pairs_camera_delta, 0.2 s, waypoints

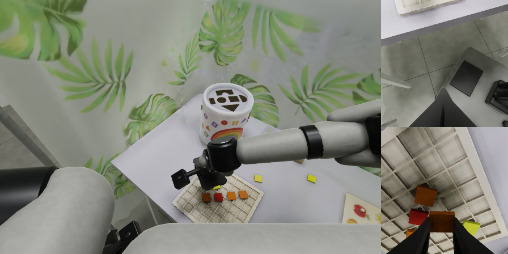R 56 185 607, 2 69 72, -34 -68 65, 24. L -131 326 510, 60 22 77, 53 61 -59, 0. Base. Camera 619, 0 -69 -72

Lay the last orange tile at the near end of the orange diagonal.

R: position x=-22 y=+14 z=-10 rotation rx=-0.4 ry=+3.0 rz=+4.2 grip=-4 | L: position x=+0 y=+0 z=+0 rotation rx=-0.1 ry=+0.0 rz=-0.1 | base forward=+0 left=+0 turn_left=+0.0
